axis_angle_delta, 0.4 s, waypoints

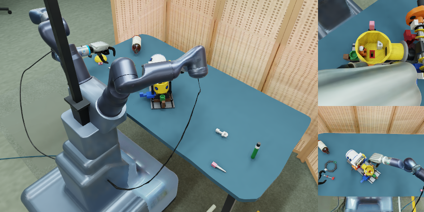R 436 -28 146, -47 33 -82, 62 79 -4, 12, tips -9 95 112, -27 107 145, -30 77 98, -43 78 81, -58 81 72. L 339 373 127, 37 -44 -82, 93 13 35, 57, tips -2 84 128, 14 128 150, 17 78 90, 32 83 76, 51 85 69. Camera -399 -758 994, 52 50 -69, 70 -71 1

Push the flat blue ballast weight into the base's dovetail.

right position: 0.8 -0.3 -0.4; rotation: 0.73 0.67 -0.13 3.5; gripper: 0.0; thumb: 0.0 0.0 0.0; index: 0.0 -0.1 0.0; ring: 0.0 0.0 0.0
left position: 0.0 0.0 0.0; rotation: -0.85 -0.39 0.34 0.5; gripper: 6.0; thumb: 0.0 0.1 -0.1; index: 0.0 -0.1 0.0
